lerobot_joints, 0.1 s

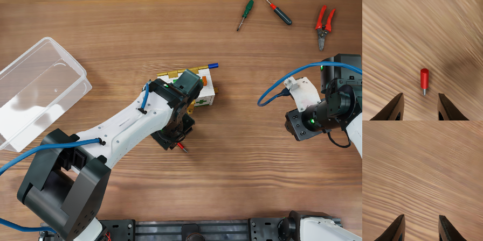R joints -3 78 62 -65 -4 -25, 254 -254 146, 16 7 -98, 37 -93 0, 30. L joints -38 106 70 -56 7 -79, 245 39 56, -9 -9 -99, 68 -73 0, 29. Camera 62 27 786, 31 0 -95, -2 -100 0
{"right_j1.pos": -2.9, "right_j2.pos": 78.1, "right_j3.pos": 61.5, "right_j4.pos": -64.6, "right_j5.pos": -4.3, "right_j6.pos": -25.2, "right_grip.pos": 32, "left_j1.pos": -38.0, "left_j2.pos": 106.4, "left_j3.pos": 70.5, "left_j4.pos": -55.6, "left_j5.pos": 7.2, "left_j6.pos": -79.4, "left_grip.pos": 32}

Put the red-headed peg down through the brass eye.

{"right_j1.pos": -2.9, "right_j2.pos": 78.1, "right_j3.pos": 61.5, "right_j4.pos": -64.6, "right_j5.pos": -4.3, "right_j6.pos": -25.2, "right_grip.pos": 32, "left_j1.pos": -37.4, "left_j2.pos": 107.0, "left_j3.pos": 72.3, "left_j4.pos": -57.0, "left_j5.pos": 9.8, "left_j6.pos": -79.2, "left_grip.pos": 32}
